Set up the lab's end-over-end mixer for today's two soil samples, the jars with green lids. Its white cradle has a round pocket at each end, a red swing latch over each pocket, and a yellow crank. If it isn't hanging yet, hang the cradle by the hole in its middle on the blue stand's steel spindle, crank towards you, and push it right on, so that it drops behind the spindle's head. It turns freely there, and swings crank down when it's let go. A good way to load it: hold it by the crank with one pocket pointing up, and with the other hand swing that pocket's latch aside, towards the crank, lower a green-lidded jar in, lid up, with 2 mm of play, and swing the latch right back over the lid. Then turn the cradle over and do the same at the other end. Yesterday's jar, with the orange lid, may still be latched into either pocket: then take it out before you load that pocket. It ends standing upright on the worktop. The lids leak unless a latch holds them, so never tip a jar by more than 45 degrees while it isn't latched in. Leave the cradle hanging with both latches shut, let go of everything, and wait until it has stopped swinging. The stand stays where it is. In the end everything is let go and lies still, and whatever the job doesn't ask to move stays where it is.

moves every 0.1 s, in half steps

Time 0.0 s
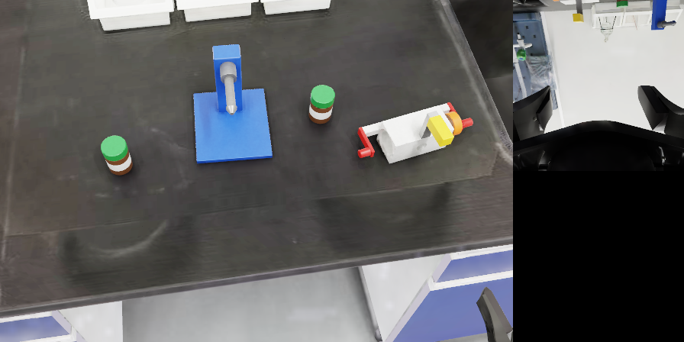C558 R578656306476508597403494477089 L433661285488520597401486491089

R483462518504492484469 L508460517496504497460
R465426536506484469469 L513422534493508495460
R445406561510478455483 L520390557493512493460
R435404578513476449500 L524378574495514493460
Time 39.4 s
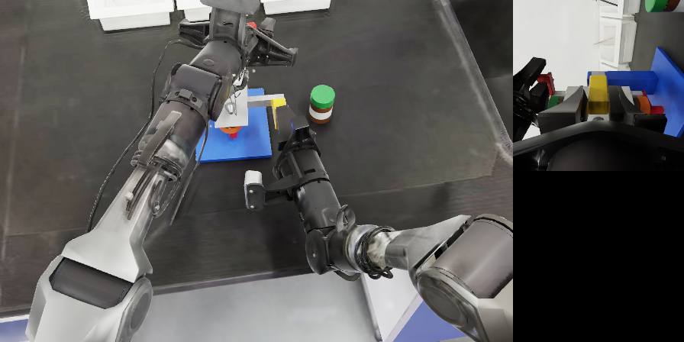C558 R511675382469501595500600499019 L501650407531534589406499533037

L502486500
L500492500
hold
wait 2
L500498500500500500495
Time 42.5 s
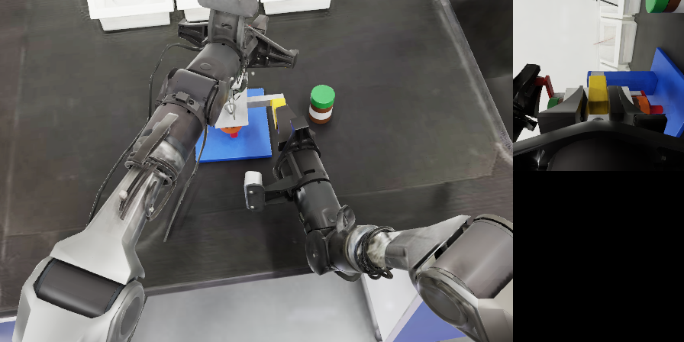C558 R511675382469501595501600499020 L501647404532531589406499534013

L491508464492500503500
L483506463494498501500
L474506466495498503500
L468506471495496503500
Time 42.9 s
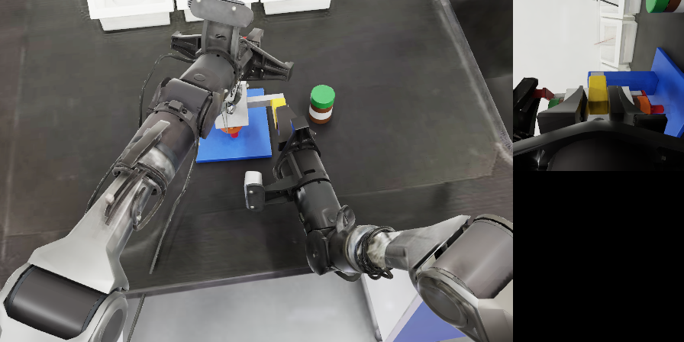C558 R511674382469501595500600499020 L499648397532536588406500534013

L459506476495496503500
L454504482498494502500
L449506487498492502500
L452504493498492502500
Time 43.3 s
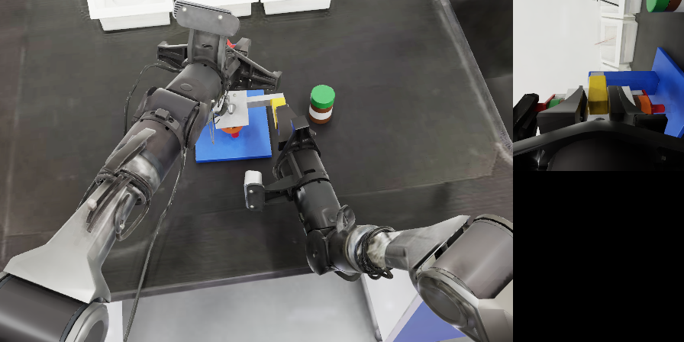C558 R511674382469500595500600500020 L495648393530538588405500532013

L456504500500494502500
L463504503
L469504506
L473506506
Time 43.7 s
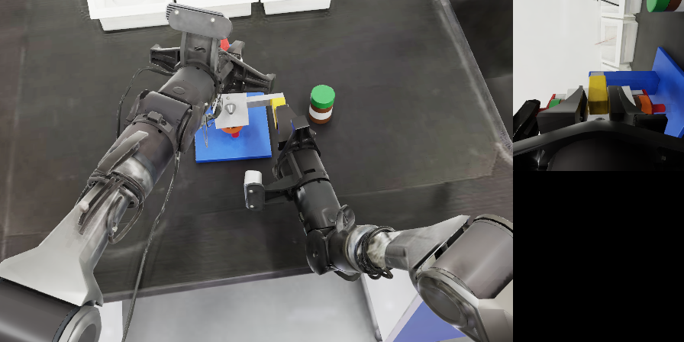C558 R511674382469500595500600500020 L493648392529538588405500532013

L473504506
L475504507
L477504507
L475504507500496502514
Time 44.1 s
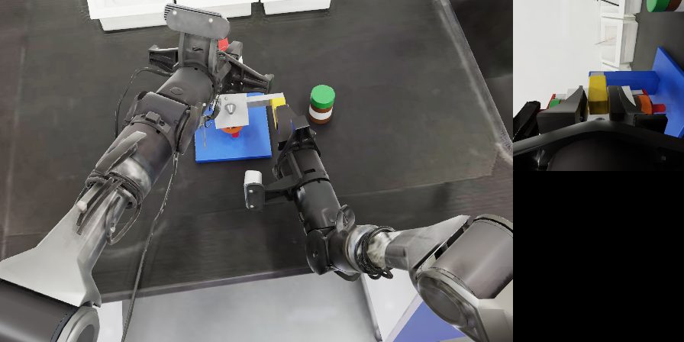C558 R511674382469500595500600499020 L492648392529538588405500531016

L475504505498496502511
L484504498
L495504491
L492500473495500503500
